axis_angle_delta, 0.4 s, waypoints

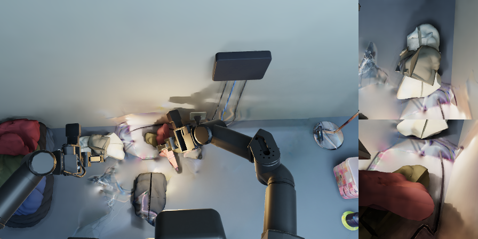R 469 84 78, 9 54 -84, 44 -78 -45, 52. L 369 382 200, 26 2 -97, 9 -100 0, 107. Camera 42 19 1328, 41 0 -91, 0 -100 0

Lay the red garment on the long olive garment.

right position: -0.1 -0.1 -0.2; rotation: -1.00 0.05 0.05 0.3; gripper: 5.4
left position: 0.0 0.0 0.0; rotation: -0.74 0.05 -0.67 0.9
